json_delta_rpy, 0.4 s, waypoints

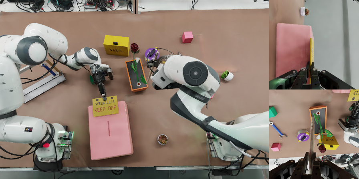R 309 -79 369, 56 18 -81, -15 98 12, 12. L 203 207 106, -95 -31 -1, -1 0 100, 4. Camera -77 22 1045, 34 0 -94, -1 -100 0

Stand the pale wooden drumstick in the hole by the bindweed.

{"right": {"position": {"x": -0.5, "y": 60.2, "z": -7.3}, "rotation": {"roll": -5.2, "pitch": -9.0, "yaw": 3.1}, "grip": 0.00}, "left": {"position": {"x": 0.0, "y": 0.1, "z": 0.2}, "rotation": {"roll": 0.1, "pitch": 0.1, "yaw": -0.1}, "grip": 0.00}}
